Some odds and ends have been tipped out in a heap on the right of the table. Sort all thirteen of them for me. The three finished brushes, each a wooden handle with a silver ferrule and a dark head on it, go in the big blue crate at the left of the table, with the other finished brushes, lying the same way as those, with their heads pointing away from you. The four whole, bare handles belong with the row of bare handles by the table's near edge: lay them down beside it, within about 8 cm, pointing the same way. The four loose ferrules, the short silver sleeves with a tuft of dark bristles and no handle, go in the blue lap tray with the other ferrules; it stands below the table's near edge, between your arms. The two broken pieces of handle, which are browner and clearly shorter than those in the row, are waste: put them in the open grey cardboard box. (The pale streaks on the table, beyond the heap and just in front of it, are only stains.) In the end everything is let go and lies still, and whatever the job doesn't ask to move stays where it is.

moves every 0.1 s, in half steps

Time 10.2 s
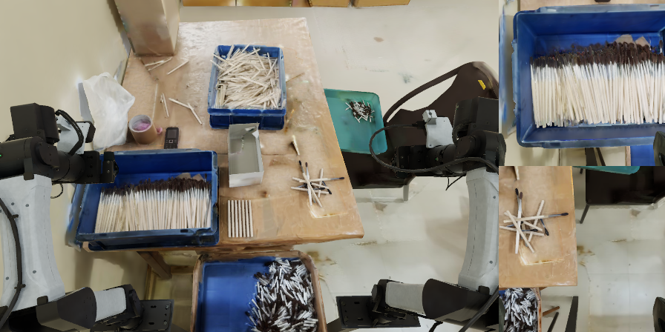C557 R598650349498587550600500503098 L410650344498588547600500504098

R491510505500498500500
R485522511498496500500
R464552523496490500487
R446572535496486498487
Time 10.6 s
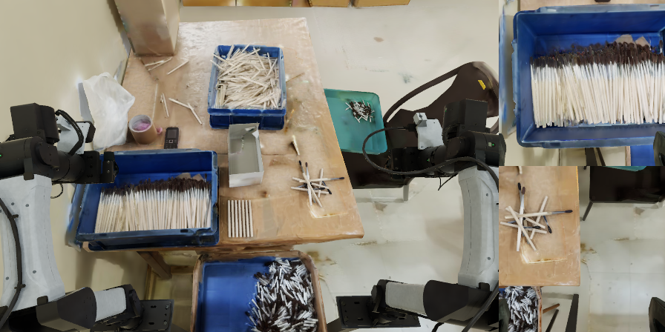C557 R594656351496588547600500508089 L410650344498588547600500504098

R431592548496482498481
R426598559500480496488
R423602569504480496482
R422608577504480498488
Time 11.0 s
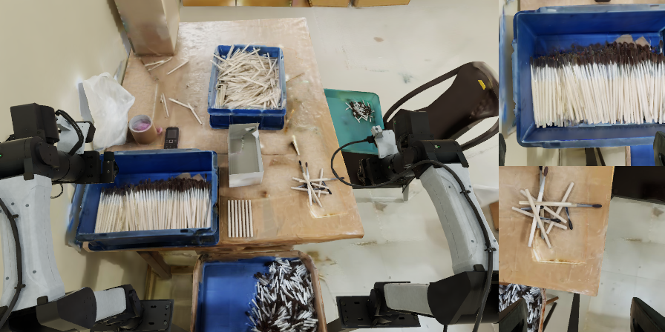C557 R580674357490591541597500522065 L410650344498588547600500504098

R422608579504480498482
R420606581504480498487
R418604579506480501482
R416606576506478501488
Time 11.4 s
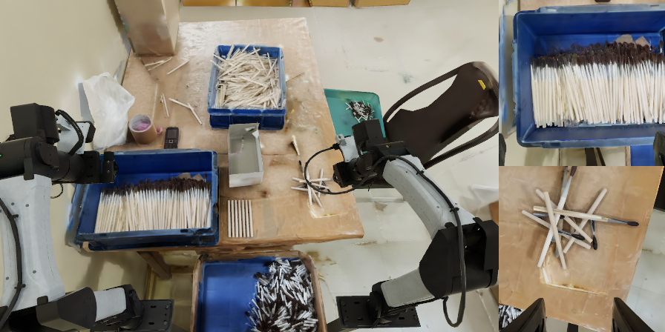C557 R567694367486592536594500535042 L410650344498588547600500504098

R423598569506480501485
R427588565506480503490
R439570554506484503490
R452556544506486503494
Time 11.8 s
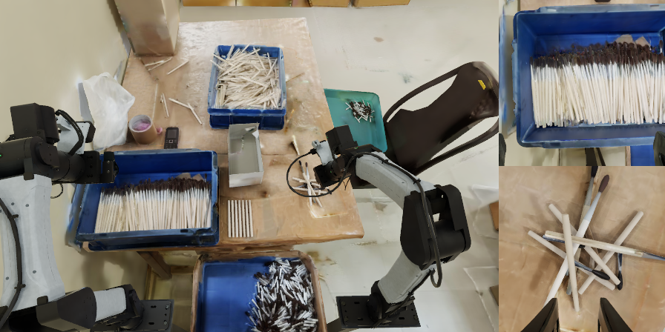C557 R557710375483593534590500543026 L410650344498588547600500504098

R461536532506488503495
R469522525506488503500
R478510518504492502500
R483502512502494502500
